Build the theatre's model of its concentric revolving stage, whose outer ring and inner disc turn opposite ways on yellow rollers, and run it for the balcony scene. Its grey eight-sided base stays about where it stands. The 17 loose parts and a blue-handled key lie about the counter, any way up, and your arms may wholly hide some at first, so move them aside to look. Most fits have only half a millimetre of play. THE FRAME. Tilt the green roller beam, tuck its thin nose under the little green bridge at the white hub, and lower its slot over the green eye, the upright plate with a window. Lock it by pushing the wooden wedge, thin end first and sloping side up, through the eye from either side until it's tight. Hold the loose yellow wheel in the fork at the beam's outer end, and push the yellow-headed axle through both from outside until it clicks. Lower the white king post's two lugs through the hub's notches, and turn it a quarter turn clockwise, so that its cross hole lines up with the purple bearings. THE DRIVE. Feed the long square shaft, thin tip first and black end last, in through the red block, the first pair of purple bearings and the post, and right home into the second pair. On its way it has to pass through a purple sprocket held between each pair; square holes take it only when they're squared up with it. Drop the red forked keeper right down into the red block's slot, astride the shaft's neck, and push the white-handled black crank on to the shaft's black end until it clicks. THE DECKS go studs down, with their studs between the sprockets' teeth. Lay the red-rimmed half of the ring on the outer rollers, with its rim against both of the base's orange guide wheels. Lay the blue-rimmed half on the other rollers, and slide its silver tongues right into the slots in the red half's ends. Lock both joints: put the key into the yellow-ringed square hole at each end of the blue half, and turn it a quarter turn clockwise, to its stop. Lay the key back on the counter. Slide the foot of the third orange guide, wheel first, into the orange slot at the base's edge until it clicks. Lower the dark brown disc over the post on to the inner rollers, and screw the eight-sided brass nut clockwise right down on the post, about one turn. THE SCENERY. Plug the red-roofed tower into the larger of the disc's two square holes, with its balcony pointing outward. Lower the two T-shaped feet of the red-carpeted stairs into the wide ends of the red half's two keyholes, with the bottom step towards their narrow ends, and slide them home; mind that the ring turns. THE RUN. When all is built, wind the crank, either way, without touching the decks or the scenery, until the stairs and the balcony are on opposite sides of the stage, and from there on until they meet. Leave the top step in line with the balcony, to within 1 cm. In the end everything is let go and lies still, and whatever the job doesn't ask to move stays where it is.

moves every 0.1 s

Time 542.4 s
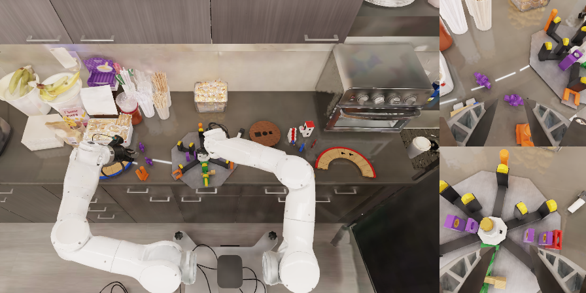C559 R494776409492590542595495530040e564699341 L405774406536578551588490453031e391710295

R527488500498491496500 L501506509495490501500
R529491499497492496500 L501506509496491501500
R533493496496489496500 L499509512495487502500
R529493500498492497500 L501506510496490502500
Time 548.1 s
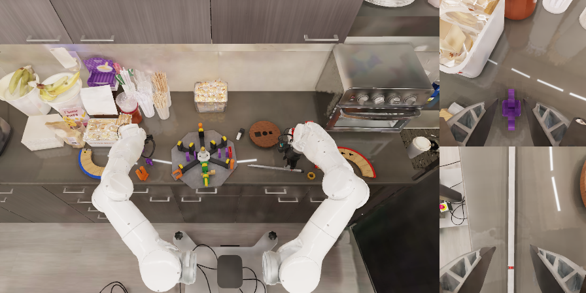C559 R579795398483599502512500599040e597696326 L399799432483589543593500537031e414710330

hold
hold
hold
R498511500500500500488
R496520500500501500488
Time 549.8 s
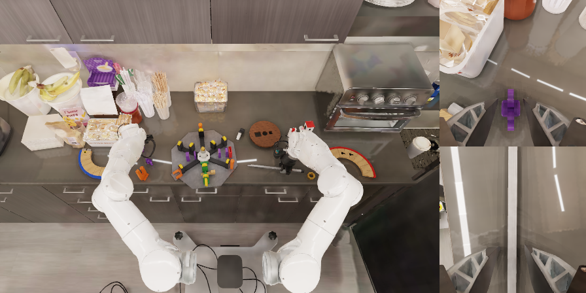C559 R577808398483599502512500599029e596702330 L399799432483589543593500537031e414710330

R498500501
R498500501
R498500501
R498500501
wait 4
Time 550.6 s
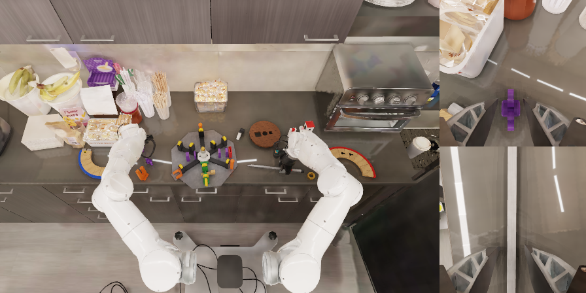C559 R576808399483599502512500599029e596702330 L399799432483589543593500537031e414710330

R500500500500501500471 L500500500500500500469
R500500500500501500471 L500500500500500500469
R500500500500500500486 L500500500500500500483
R500500500500500500491 L500500500500500500494
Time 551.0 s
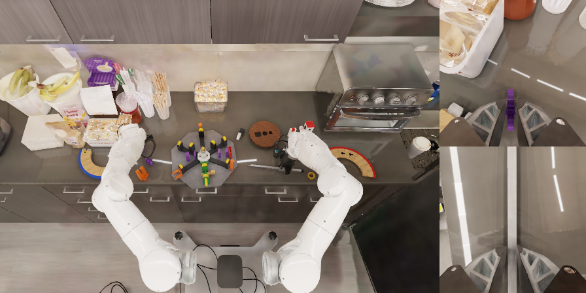C559 R576808399483599503513500599010e596702330 L399799432483589543593500537008e414710330

R500500500500500500491 L500500500500500500494
R500500500500500500491 L500500500500500500494
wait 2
R500487500
R500474500
R498471506501499500491 L500485500
R496475510501498500491 L500470500
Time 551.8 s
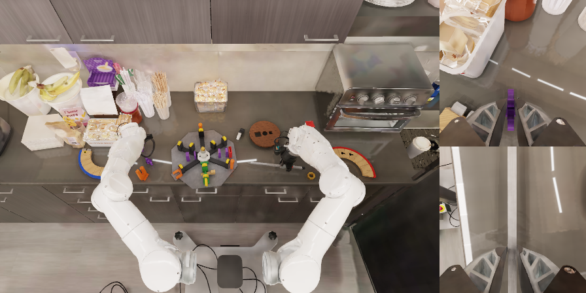C559 R575800399483598502512500599010e596699329 L399795432482589543593501537008e414709329

R488486521503495500491 L506465501502500500494
R482495530504492500491 L512470499
R484501524502493500491 L513478498501501500494
R486501524503495499491 L517478498502502500494
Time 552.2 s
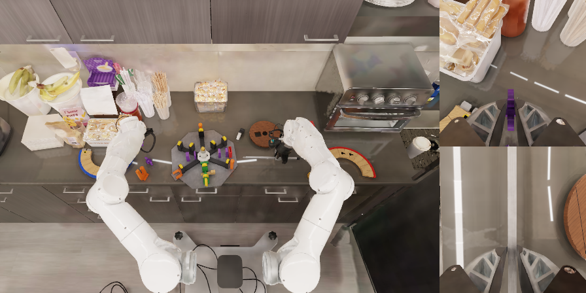C559 R569798409482598504502496600010e589702334 L403783432482587545593500537008e413702326

R484500526503494499491 L523477496503502500494
R483500525502494500491 L525475497503503500494
R483501527503494500491 L527479496503503500494
R482501528504493500491 L529480496504502500494
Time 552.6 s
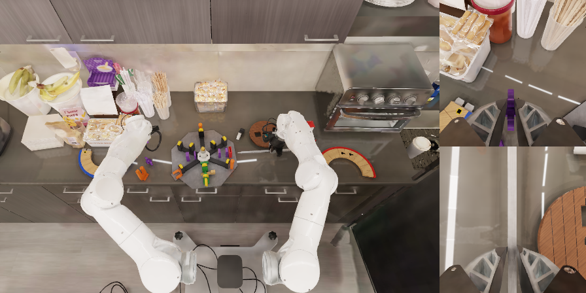C559 R563798420482598506493492599010e580709340 L413774430482585550594499534008e411697322

R482501526503493500491 L529482496503503500494
R491500515502497499491 L530484496503503500494
R497500506 L533485495503503500494
R501498502 L534487495503504501494e498498496
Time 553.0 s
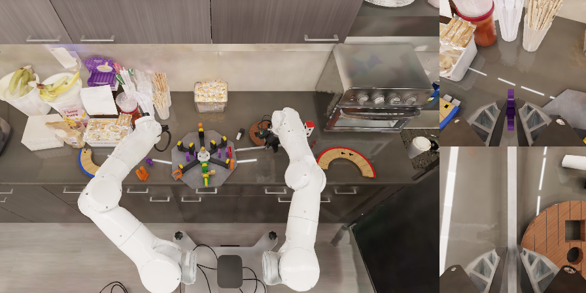C559 R559798424482598507488490599010e574715343 L425767429484582555595498531008e411693320

R501498501 L534489496504503501494e498500498
L535493495504503500494
L533495494503503500494
L534494495503503501494
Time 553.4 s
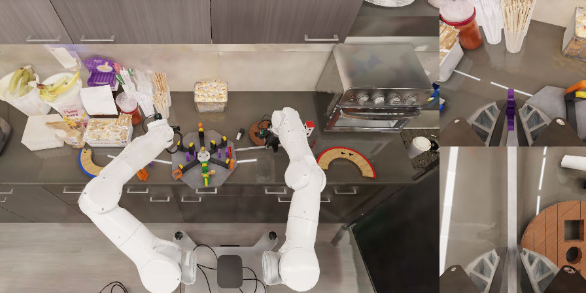C559 R559798425482598508488490599010e574715343 L439764427485579560596498527008e412693320

L536496495503503501494
Re494498501 L535497495503503501494
Re494498501 L534499495503503501494e505502507
L536500495503503501494e506504508
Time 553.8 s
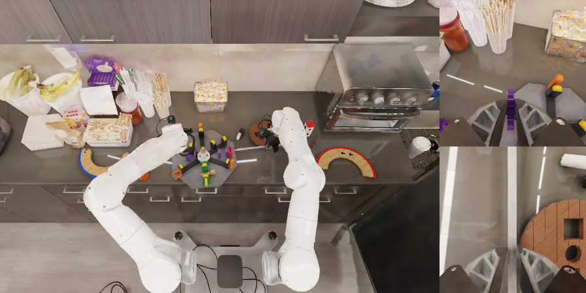C559 R560798425483598508488490599010e573714343 L453762426486575564597498524008e415692322

L535502494503503501494
L535502495503503501494
L536504495503503501494
L533505494503503501494
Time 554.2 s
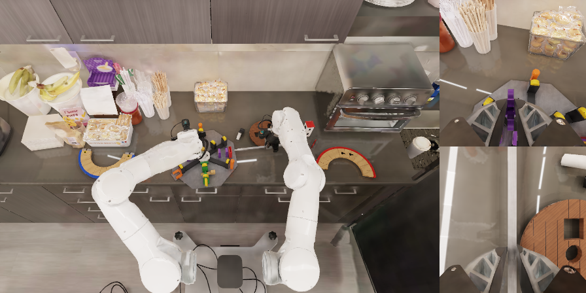C559 R560798425482598508489490599010e573714343 L467763424487571569598498521008e421691326

L532507494503503501493
L534508495504503501493e514506514
L534509495503503501493e515508514
L533512495503503501493
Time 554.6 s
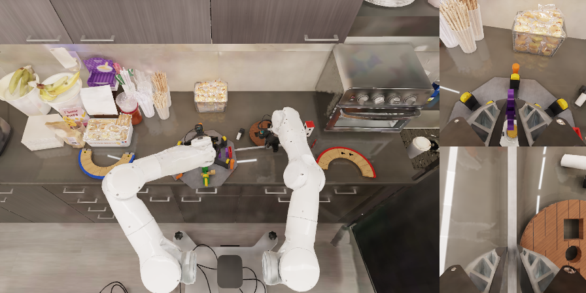C559 R559798425482598508489490599010e573714343 L481766422489567573598498517008e427693332

L533513496504503502493
L531514494503502502493
L529516495503502501493
Re494499501 L528519496503503501493
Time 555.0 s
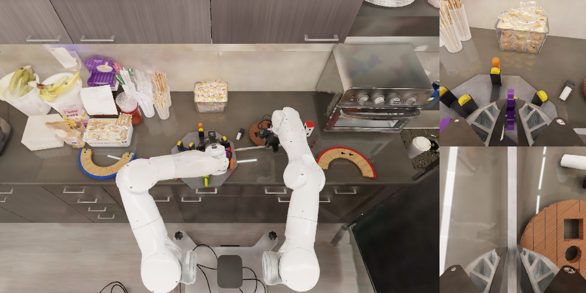C559 R559798425482598508489490599010e573714343 L494772420490563577599499514008e436695337

Re494499501 L524519496503502502493
R502501500 L513512498
L510511499501501501493
L510511500
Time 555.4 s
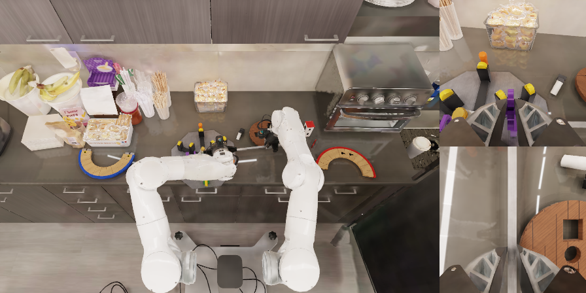C559 R559798425483598508488490599010e572713344 L501777420491560579599499512008e443698340

L511512498501501501493
L507508499
L505508499
L504507500
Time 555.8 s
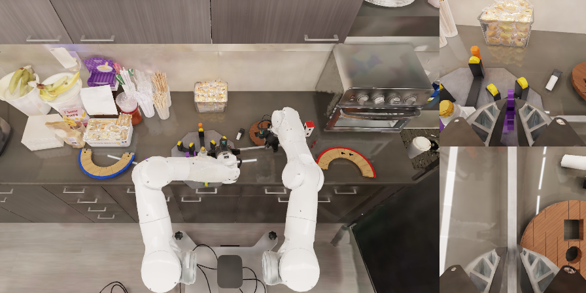C559 R559798425482598508489490599010e572713344 L504780419491559580599500511008e446700342

L504506500501501501493
L504505499
L504506499
L504506499
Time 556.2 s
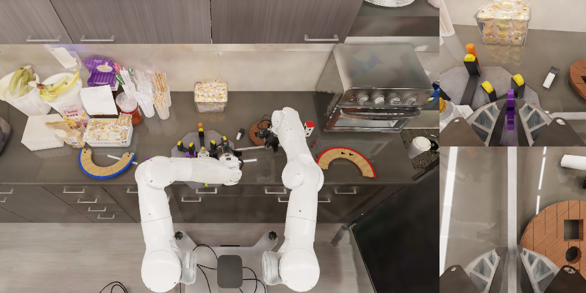C559 R559798425482598508489490599010e572713344 L506782419492559581599500510008e448701343

L501503500
hold
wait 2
L498504501501500500493
L498506501
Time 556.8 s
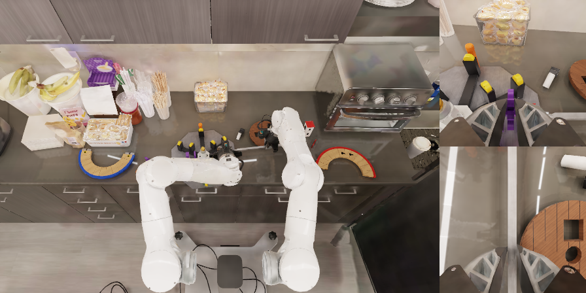C559 R559798425482598508489490599010e572713344 L506783419491558581599500511008e449702343

L499508499
L500507500501500501493
L500507500
L499505500
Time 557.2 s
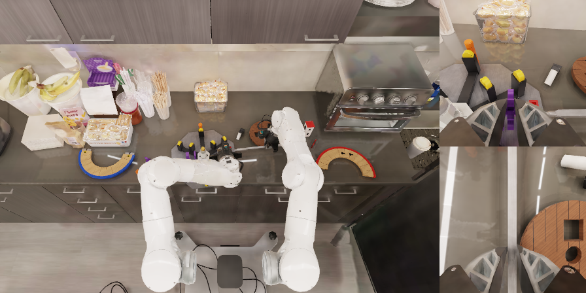C559 R559798425482598508489490599010e572713344 L506786419491557581599501511008e450703344

L499504500e506496499
L500505500e507496499
L500505501
L500507501
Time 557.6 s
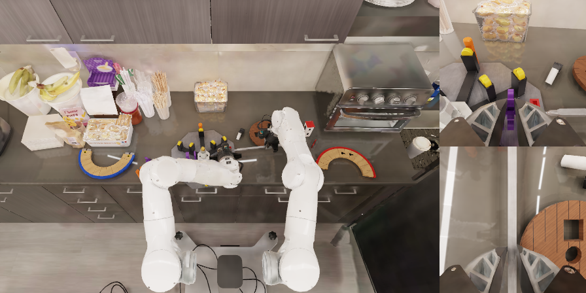C559 R559798425482598508489490599010e572713344 L506788419491557582599501511008e452703344

L499506500
L499506499
L499507500
L499508500e507498500
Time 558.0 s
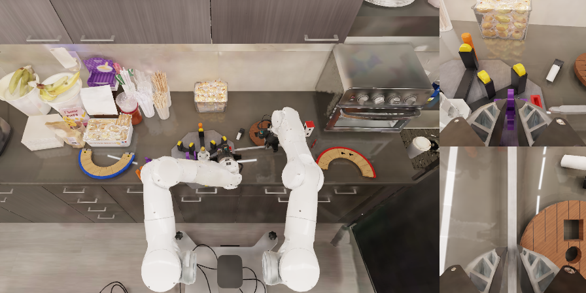C559 R559798425482598508489490599010e572713344 L506791419491557581599500511008e453704344

L499507500e508497500
L499506501
L499506500
L499504499
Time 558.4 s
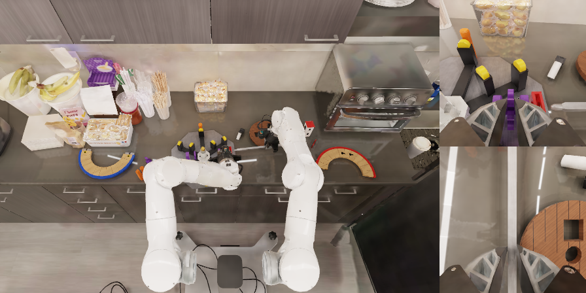C559 R559798425482598508489490599010e572713344 L506793419491557582599500511008e455704344

hold
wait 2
R498500499
R495500499
R496500499
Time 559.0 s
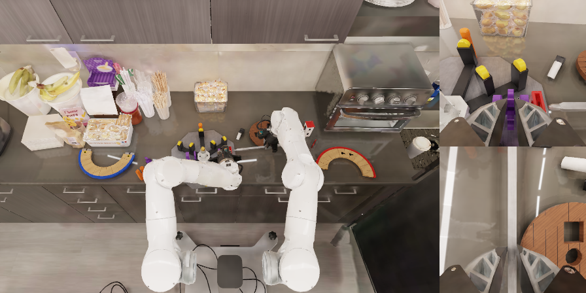C559 R558798425482598508489490599010e571713344 L506793419491557582599500511008e455704344

R495499499
R494499499
R493499499
R493500498
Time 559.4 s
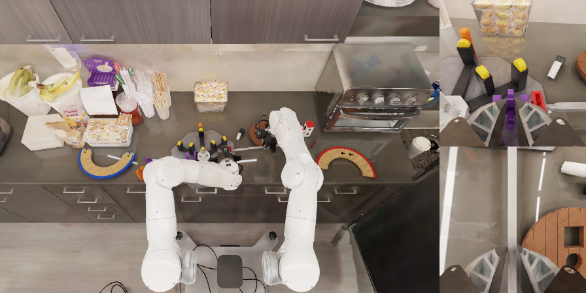C559 R556798424483598508489490599010e571712344 L506793419491557582599500511008e455704344

R492499499
R492499499
R492499499
R492499499
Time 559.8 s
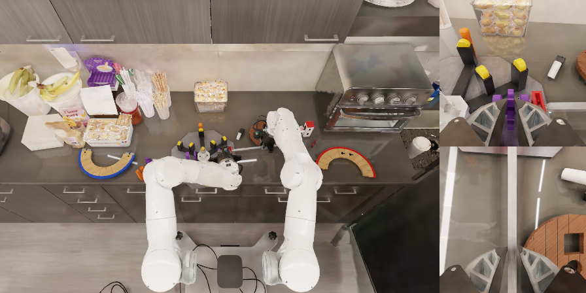C559 R554798424483598508489490599010e570711343 L506793419491557582599501510008e455704344

R493499499
R493499499
R492500499
R494500499
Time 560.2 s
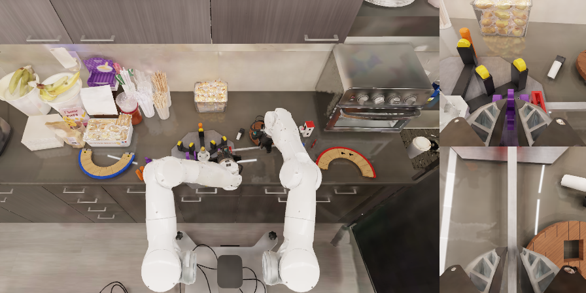C559 R551798424483598508489490599010e569710344 L506793419491557582599501510008e455704344

R494499499
R493499499
R493499499
R494499499
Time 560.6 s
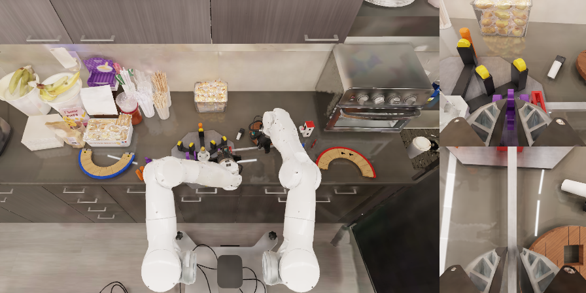C559 R549798423483598508489490599010e568710343 L506793419491557582599501510008e455704344

R493499499
R494499499
R497500500e495496500
R498500500e495497500
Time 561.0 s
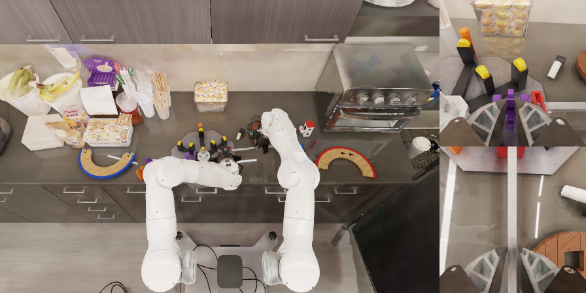C559 R547798423482598508489490599010e567709344 L506793419491557582599501510008e455704344

hold
hold
hold
R498499499500500501507
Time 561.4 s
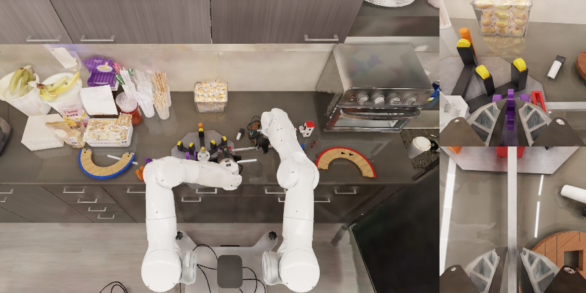C559 R547798423482598508488490599010e567709344 L506793419491557582599501510008e455704344

R497499499
R495500500
R493500500
R492500499
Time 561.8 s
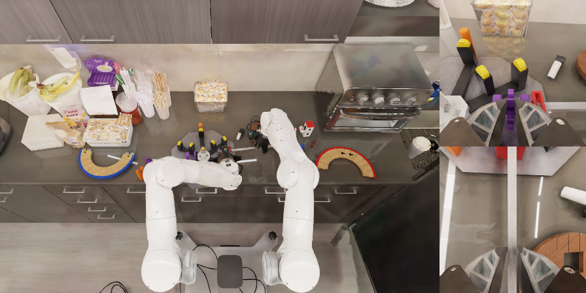C559 R547798423482598508489490599010e566709343 L506793419491557582599501510008e455704344

R491500499
R491500499
R491500499
R491500499
R492500499
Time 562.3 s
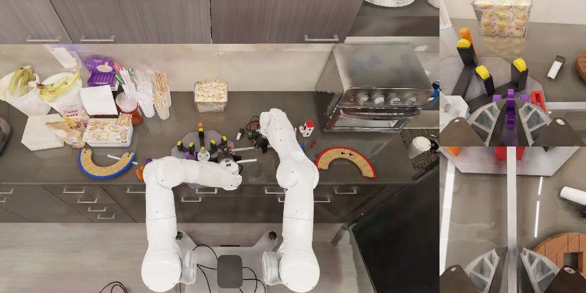C559 R546798423483598508489490599010e566709343 L506793419491557582599500511008e455704344

R492500499
R493500499
R493500499
R493500499
R496500498
R499500498
R499500499497499501500
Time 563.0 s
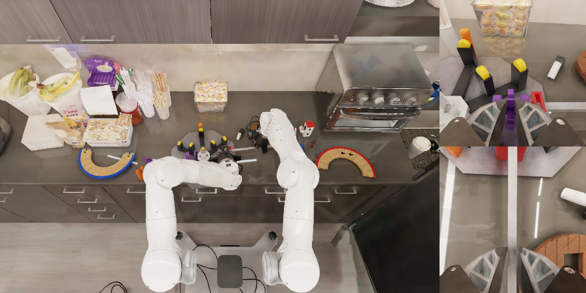C559 R546798423482598507489491599010e566709344 L506793419491557582599500511008e455704344

R498499500495500500500
R496500502
R496500502
R496501501503500501500
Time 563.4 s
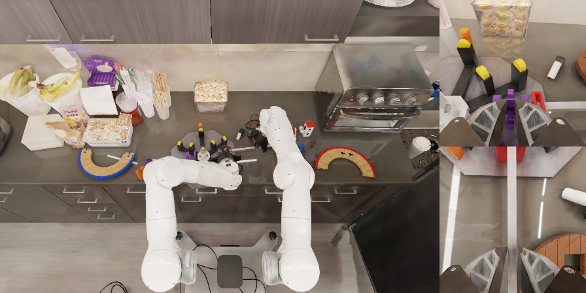C559 R546798423483598505489493599010e565712344 L506793419491557582599500511008e455704344

R496502500506499501500
R496501497505499502500
R496502496504500502500
R495502496
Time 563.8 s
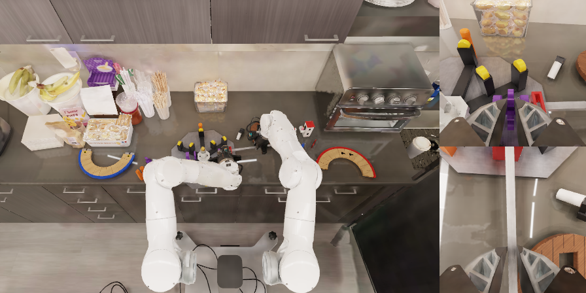C559 R546798424482597513489485598010e567706343 L506793419491557582599500511008e455704344

R495501495499499501500
R495500496495499500500
R494499498493499500500
R494500501494500500500
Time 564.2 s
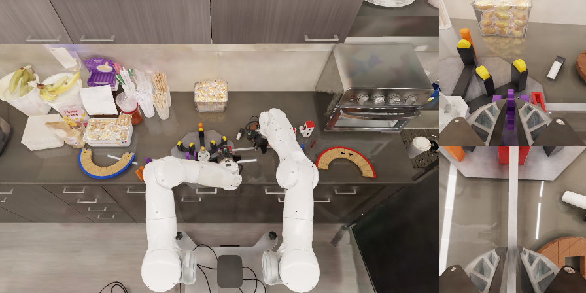C559 R545798422482598506489492599010e566709344 L506793419491557582599500511008e455704344

R496500502495500500500
R497500502500500500500
R496501502503500501500
R497500498503500501500
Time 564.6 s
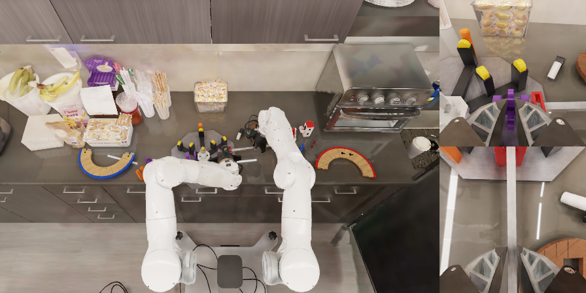C559 R545798423482598506489492599010e564711344 L506793419491557582599500511008e455704344

R497501498503500501500e500485497
R498500498e497492498
R498500498
R498501499
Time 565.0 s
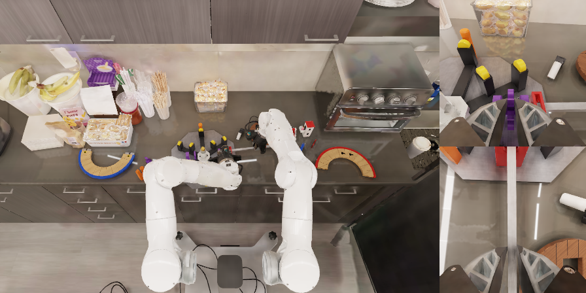C559 R544798423482598508489490599010e564708343 L506793419491557582599500511008e455704344

R498501500
hold
hold
hold
R499500499 L500501500500500500514
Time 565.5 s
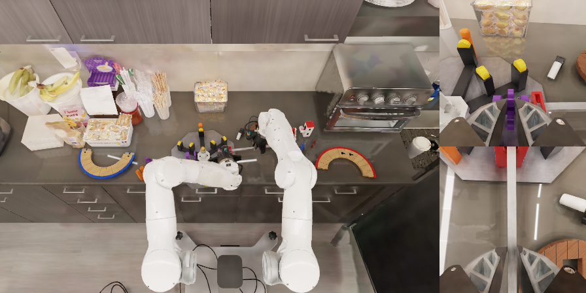C559 R544798423482598508489490599010e564708343 L506793419491557582599500511008e455704344

R500500498
R500500499497499499500
R501498501495500499500 L503499500500500499495
R499499503 L503499500500500499495
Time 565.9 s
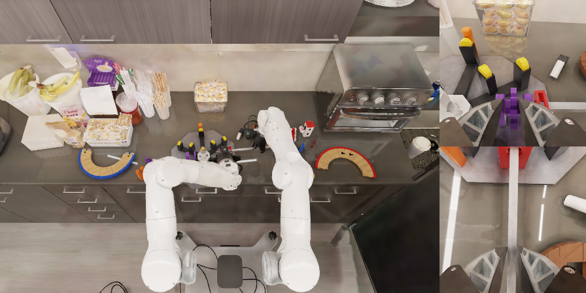C559 R544798422482598503488494599010e563711344 L505794419490557581599501511017e455704344

R499500503 L503499500500501499495e506494498
R500500502503500500500 L502499501500501500495e506493498
R500501501506500501500 L500498501
R502500499506500500500
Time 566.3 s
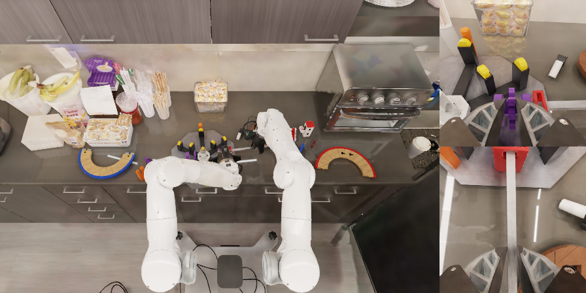C559 R542798423481598509488488599010e564708344 L506793419491557581599501511012e456703344

R503500498505501500500
R503500498
R504499497499500499500
R503498499496500499500
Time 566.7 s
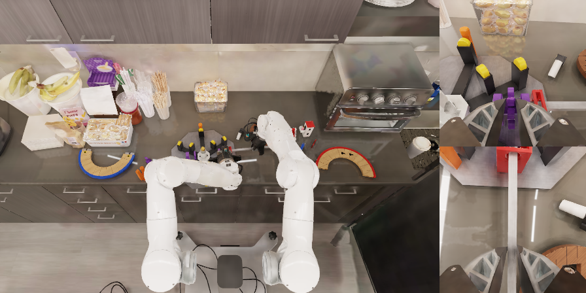C559 R542798422481598510488487598010e565705343 L506793419491557581599501511011e456703344

R502499500494500498500
R500499502495500499500
R499499503496500499500
R500500502499501500500 Le504496499
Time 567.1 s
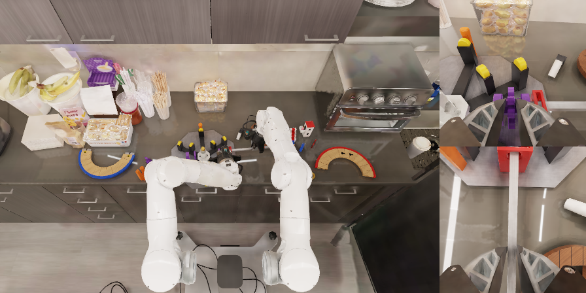C559 R542798422482598503488494599010e562711344 L506793419491557581599501511011e456703344

R499500502503501500500 Le504496499
R500499500503500500500
R502499500503500500500
R500500500
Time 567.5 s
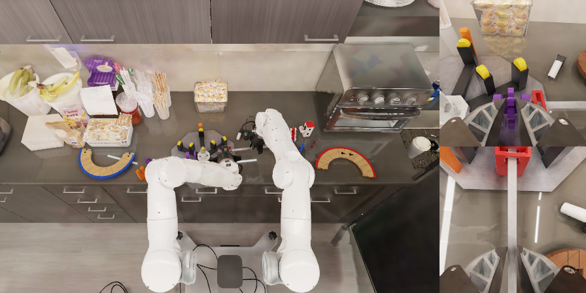C559 R541798422481598508488490599010e563708344 L506793419491557581599501510011e457702344

R498499499
R495499499
R493499499
R493499500
